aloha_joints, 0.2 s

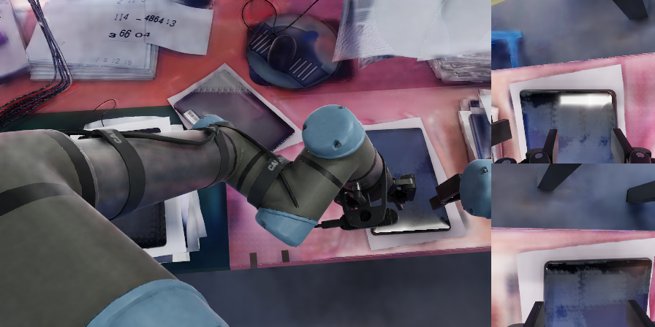R joints -95 -83 -140 -49 108 -192, 315 -382 76, -4 33 -94, -10 94 33, 74. L joints -129 -112 -116 -22 68 139, 313 -256 80, -2 -47 -88, 4 88 -47, 51. Camera 19 11 826, 46 -1 -89, -2 -100 0
[-2.256, -1.962, -2.022, -0.384, 1.187, 2.426, 0.59, -1.660, -1.454, -2.451, -0.849, 1.892, -3.348, 0.84]

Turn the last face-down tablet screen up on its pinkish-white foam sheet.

[-2.261, -1.967, -2.028, -0.371, 1.187, 2.421, 0.58, -1.660, -1.459, -2.460, -0.837, 1.892, -3.354, 0.84]
